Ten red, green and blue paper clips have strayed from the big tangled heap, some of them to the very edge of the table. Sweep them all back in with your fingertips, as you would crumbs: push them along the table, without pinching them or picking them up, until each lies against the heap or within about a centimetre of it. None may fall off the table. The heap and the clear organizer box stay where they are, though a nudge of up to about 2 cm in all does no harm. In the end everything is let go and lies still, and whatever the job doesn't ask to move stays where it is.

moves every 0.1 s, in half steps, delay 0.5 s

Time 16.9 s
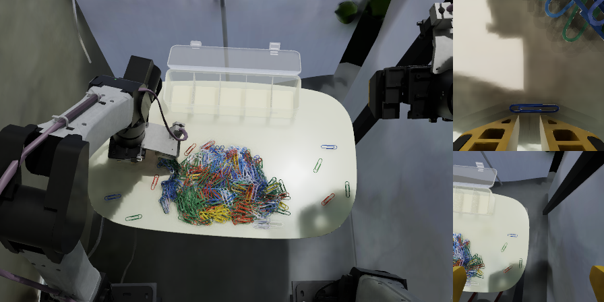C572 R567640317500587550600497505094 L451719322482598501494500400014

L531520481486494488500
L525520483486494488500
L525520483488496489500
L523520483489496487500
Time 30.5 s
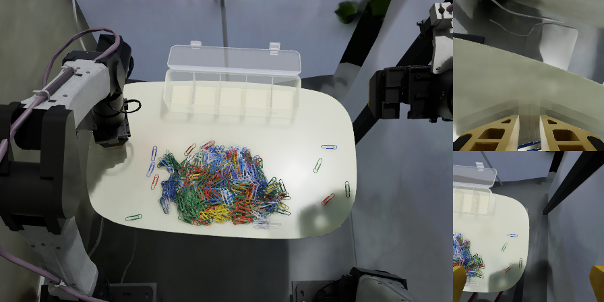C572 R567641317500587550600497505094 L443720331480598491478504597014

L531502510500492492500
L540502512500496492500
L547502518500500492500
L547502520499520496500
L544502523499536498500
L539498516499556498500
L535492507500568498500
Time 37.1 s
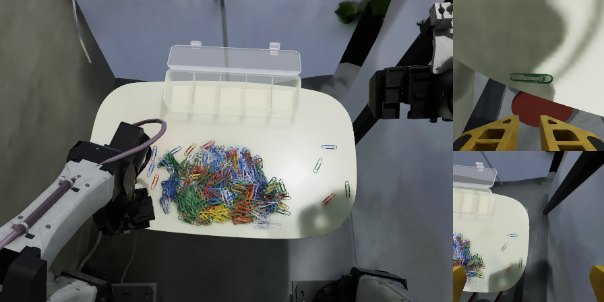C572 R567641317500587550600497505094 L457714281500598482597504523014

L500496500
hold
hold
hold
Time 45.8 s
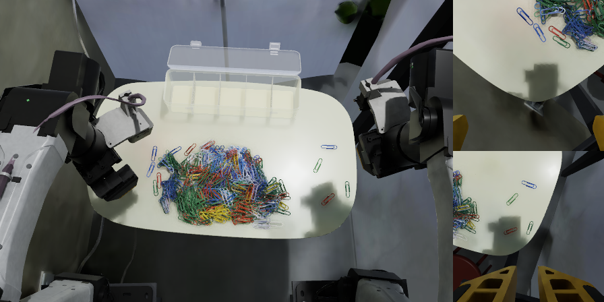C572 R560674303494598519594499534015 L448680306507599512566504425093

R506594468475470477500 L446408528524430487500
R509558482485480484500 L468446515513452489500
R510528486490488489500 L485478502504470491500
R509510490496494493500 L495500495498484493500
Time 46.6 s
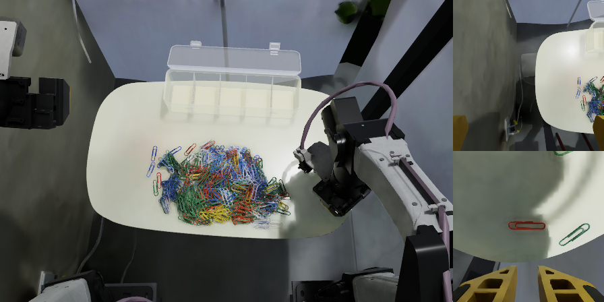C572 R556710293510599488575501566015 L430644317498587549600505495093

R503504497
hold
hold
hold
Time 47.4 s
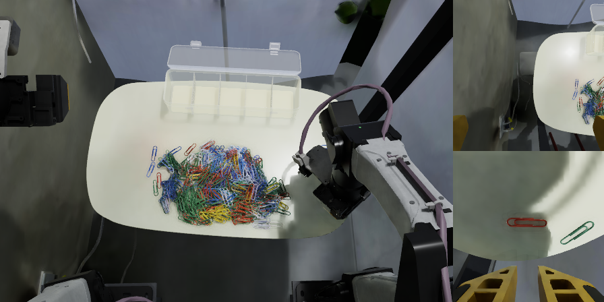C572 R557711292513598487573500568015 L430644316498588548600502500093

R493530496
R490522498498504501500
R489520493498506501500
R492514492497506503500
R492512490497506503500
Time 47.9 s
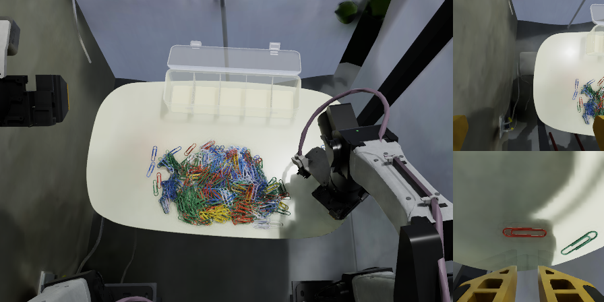C572 R557715292513598487573499568015 L430644316498588548600502500093

R492512490497506503500
R492512490497506503500
R492512490495506503500
R492512490495506503500
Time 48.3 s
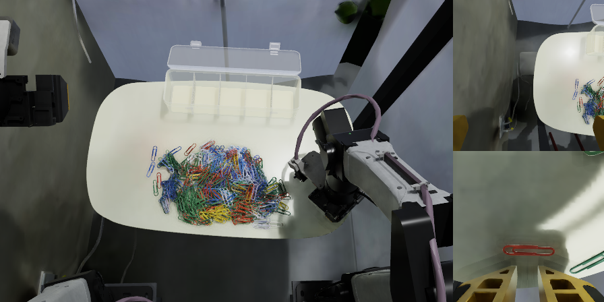C572 R556718292514598487573499569015 L430644316498588548600502500093

R492512490497504503500
R492512490495504503500
R492512490495504503500
R492512490495504503500
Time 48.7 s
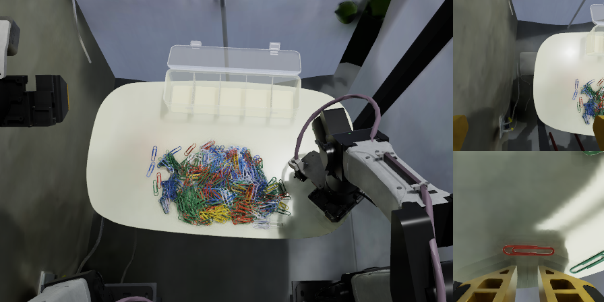C572 R556718292514598487573499568015 L430643316498587548600502500093

R492512490497504505500
R492512490497504505500
R492512490495504505500
R482504506498506508500
R471496524501506513500
R465496533499500514500
R461496540499496514500
R459496548501482513500
R463496551502470509500
R458498554504454509500
R454498555506442510500
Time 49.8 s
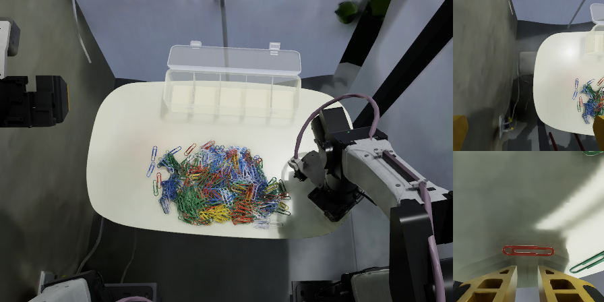C572 R556718292515598485573499568015 L430644316498588548600502500093

R451498550504436509500
R448500545502432511500
R446500536502436509500
R443500531502440511500
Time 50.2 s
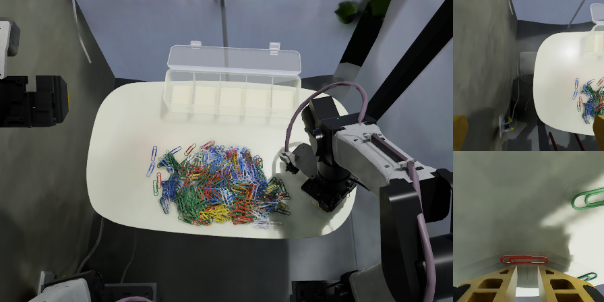C572 R553718297515598485566502575015 L430644316498588548600502500093

R437502522502454511500
R434504517500468510500
R436504511500482510500
R436506507499492512500
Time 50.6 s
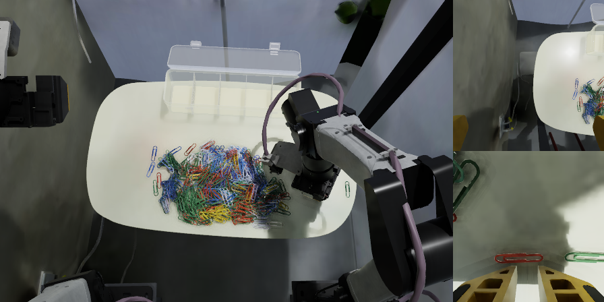C572 R547718304518598491539501592015 L430644316498588548600502500093

R451508500497498512500
R462510495495502513500
R471510493493504513500
R471510493493506513500
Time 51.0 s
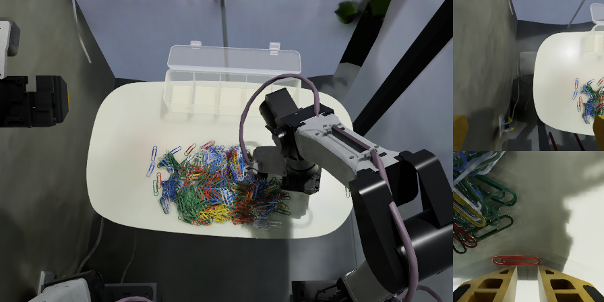C572 R540718307520598497516500599015 L430644316498588548600502500093

R471510493493506513500
R471510493493506513500
R471510493493506513500
R471510493493504513500
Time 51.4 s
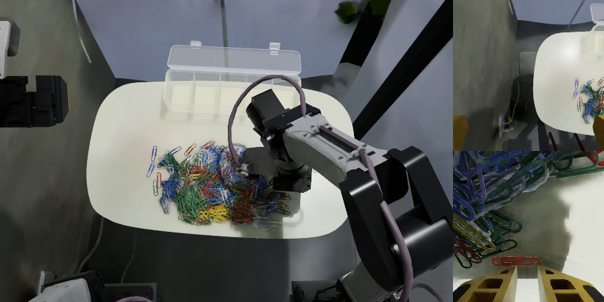C572 R537718308520598499512499599015 L430644316498588548600502500093

R471510493493504513500
R471510493493504513500
R486488507502504509500
R503466519509502506500
R503450519509502506500
R502436519509502506500
R537438507507498506500
R572446499505492505500
R609462492503486505500
R626480481500478502500
R626500481500472502500
R617510483500468500500
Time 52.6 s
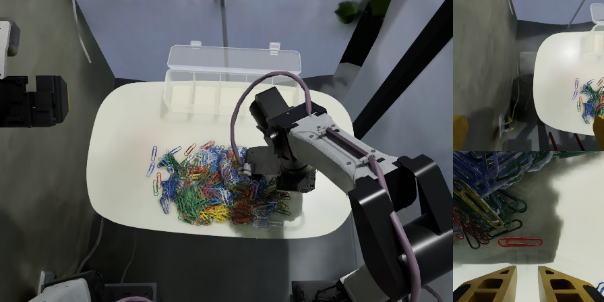C572 R539714307520598499512499599015 L430644316498588548600502500093

R565528487496472501500
R515540489492478500500
R489534493494486501500
R487526493493494502500
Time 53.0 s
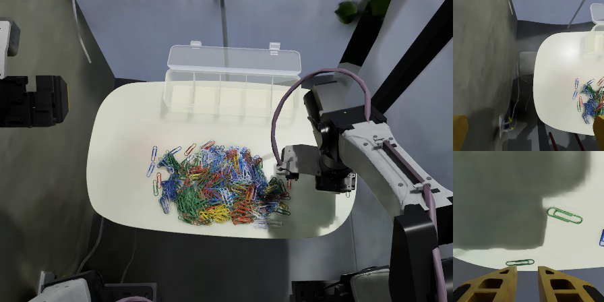C572 R557710306517598500512498599015 L430644316498588548600502500093

R491512494496496501500
R496510493496494501500
R498506493
R497504495
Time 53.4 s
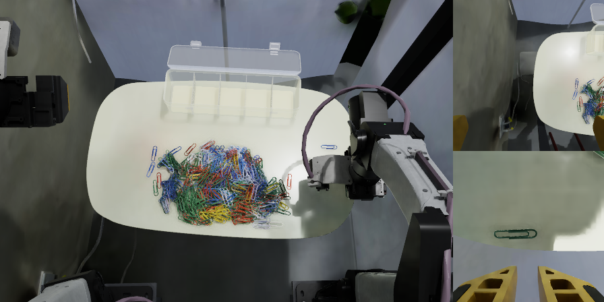C572 R568715304518598501502499600015 L430644316498588548600502500093

hold
hold
hold
hold
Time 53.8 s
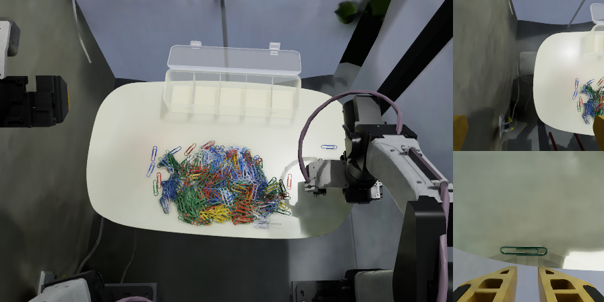C572 R567717303518598498499502600015 L430644316498588548600502500093

hold
R482506489501498506500
R469512482499496512500
R462512480499484512500
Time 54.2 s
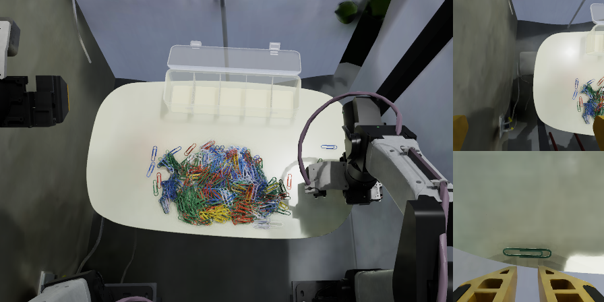C572 R567718303518598498498502600015 L430644316498588548600502500093

R453512480494472515500
R448514477492466517500
R445516474492464517500
R451518472491474518500
R460520470489484520500
R468520470487492519500
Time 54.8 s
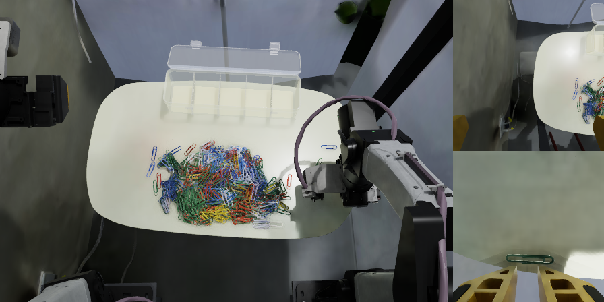C572 R565718302519598501493501600015 L430644316498588548600502500093

R468520470487496519500
R468520470487496518500
R468520470487498518500
R468520470487498518500
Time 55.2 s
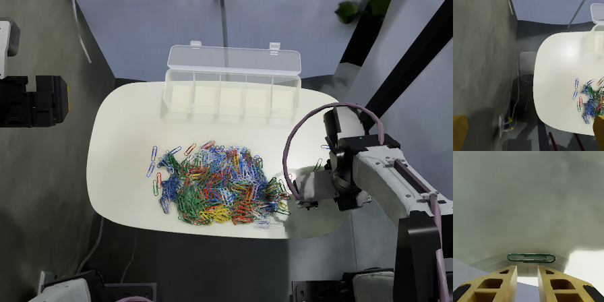C572 R561718302519598504478501598015 L430644316498588548600502500093

R468520470487498519500
R468520470487498519500
R468520470487498519500
R468512480488488516500
R469506490487478511500
R458508488489462512500
R449508481492452515500
R445510474494452515500
R443510465494458515500
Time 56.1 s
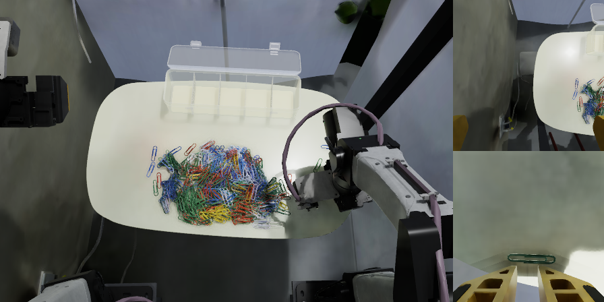C572 R561718302519598504476501597015 L430644316498588548600502500093

R445510462496476516500
R448510459498492516500
R454510454495502513500
R454508452491506510500
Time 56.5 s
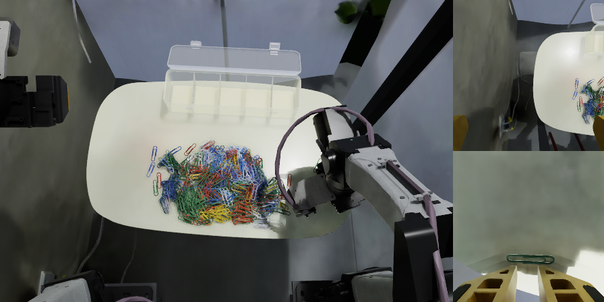C572 R557718302518598505459503591015 L430644316498588548600502500093

R456508454491508510500
R456508454491510510500
R457510450489510510500
R453512449485510509500
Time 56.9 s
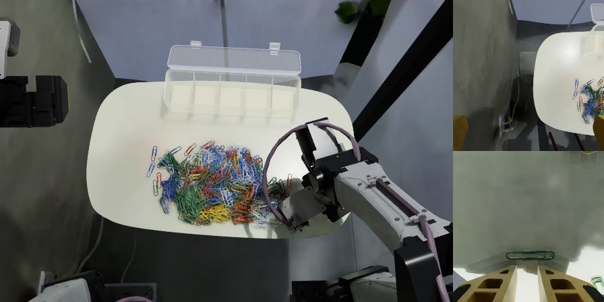C572 R551718299515598510445500584015 L430644316498588548600502500093

R453512449483506510500
R454512452481504510500
R466514455481504510500
R475516459481506512500
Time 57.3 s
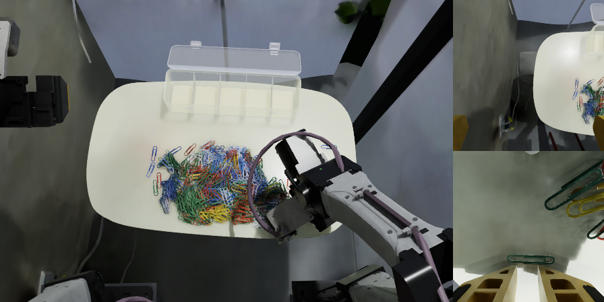C572 R545718296515598511444499583015 L430644316498588548600502500093

R480516462481506512500
R480516462481506512500
R480516462481504512500
R482516463481504512500
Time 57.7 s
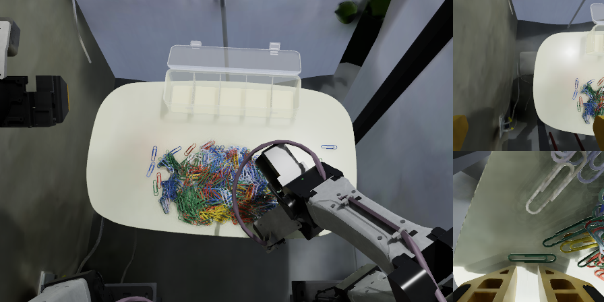C572 R540718292516598511443500582015 L430644316498588548600502500093

R482516463479502511500
R482516463479502511500
R480516462481502512500
R482516463480504514500
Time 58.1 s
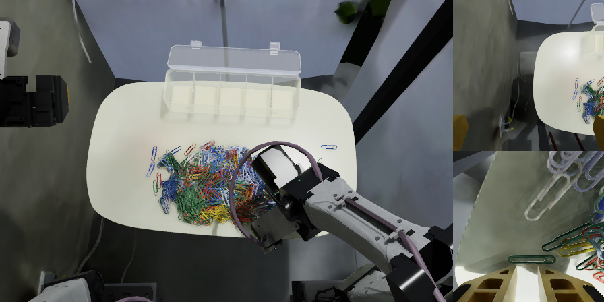C572 R539718292516598511444500583015 L430644316498588548600502500093

R482516463480504514500
R491496487491502510500
R501476515502502507500
R499460514502504507500
R498446518506506508500
R503450540506532508500
R513460555503558505500
R526470570501588504500
R533476574503604505500
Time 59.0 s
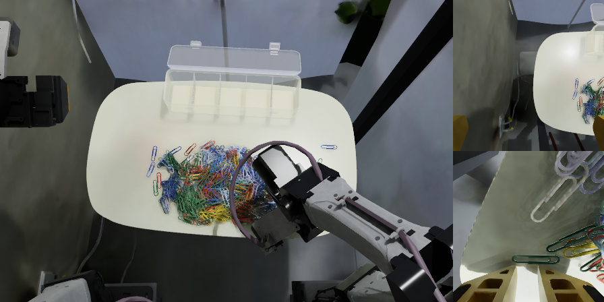C572 R540718291517598509444502583015 L430644316498588548600502500093

R536482581507614506500
R536488581507618504500
R532498578507614504500
R529504575509606504500
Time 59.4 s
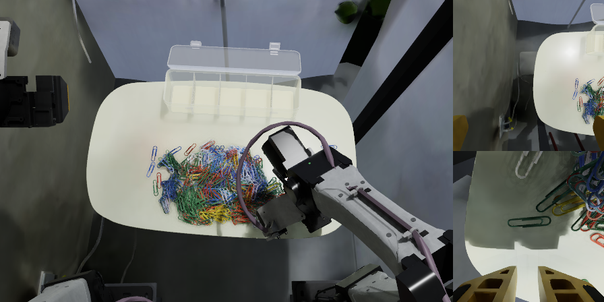C572 R543713295518598504458504591015 L430644316498588548600502500093

R507518547507572504500
R488530522503542503500
R478532505501522506500
R480532497497514505500
